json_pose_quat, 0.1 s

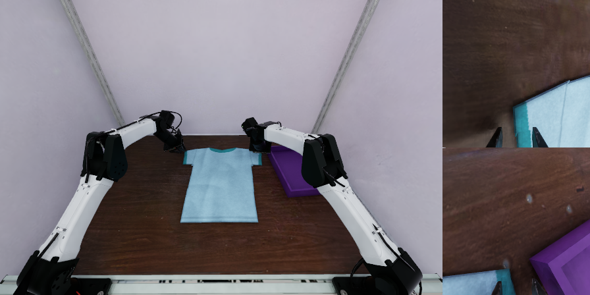R 568 -218 31, 53 -35 -77, -36 -92 18, 26. L 572 208 25, 29 -38 -88, 1 -92 40, 27. Camera -79 3 575, 78 0 -63, 0 -100 0
{"right": {"position": [0.568, -0.218, 0.031], "rotation": [0.143, 0.930, -0.145, 0.305], "gripper": 0.026}, "left": {"position": [0.572, 0.208, 0.025], "rotation": [0.203, 0.968, 0.033, 0.141], "gripper": 0.027}}

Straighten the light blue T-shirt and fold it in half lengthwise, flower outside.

{"right": {"position": [0.558, -0.219, 0.058], "rotation": [0.151, 0.933, -0.135, 0.298], "gripper": 0.027}, "left": {"position": [0.559, 0.200, 0.058], "rotation": [0.224, 0.964, 0.006, 0.143]}}
